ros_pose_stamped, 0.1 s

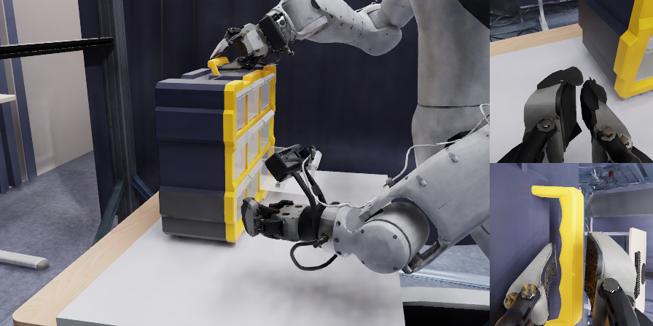R 468 22 333, 64 65 -41, 53 1 85, 22. L 338 295 110, 92 -38 -9, -38 -93 1, 0. Camera 162 1036 429, 23 -93 -29, -97 -24 0
right_pose: {position: {x: 0.4680, y: 0.0218, z: 0.3331}, orientation: {x: 0.459, y: 0.702, z: 0.534, w: 0.105}}
right_gripper: {position: 0.0219}
left_pose: {position: {x: 0.3376, y: 0.2947, z: 0.1104}, orientation: {x: 0.724, y: -0.140, z: 0.663, w: 0.132}}
left_gripper: {position: 0.0000}

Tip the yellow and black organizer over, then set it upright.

right_pose: {position: {x: 0.4687, y: 0.0222, z: 0.3495}, orientation: {x: 0.448, y: 0.700, z: 0.545, w: 0.112}}
right_gripper: {position: 0.0000}
left_pose: {position: {x: 0.3376, y: 0.2947, z: 0.1104}, orientation: {x: 0.724, y: -0.141, z: 0.663, w: 0.132}}
